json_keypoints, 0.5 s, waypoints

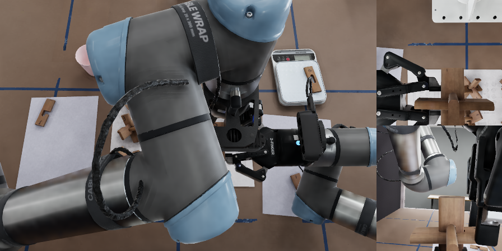R 333 -90 262, 0 100 -6, 100 0 4, 28. L 366 -85 300, -5 0 -100, 0 100 0, 28. Camera 182 -25 809, 34 -1 -94, 0 -100 1
{"right": {"points": [332.6, -210.0, 269.7, 308.9, -90.3, 261.2, 356.8, -90.3, 263.0]}, "left": {"points": [371.4, -85.0, 419.7, 365.7, -61.1, 299.8, 365.5, -109.2, 299.9]}}

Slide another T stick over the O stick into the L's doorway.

{"right": {"points": [334.3, -214.9, 270.7, 304.3, -95.2, 262.1, 364.7, -95.1, 264.3]}, "left": {"points": [371.1, -84.4, 418.4, 365.2, -74.7, 298.5, 365.1, -94.7, 298.6]}}
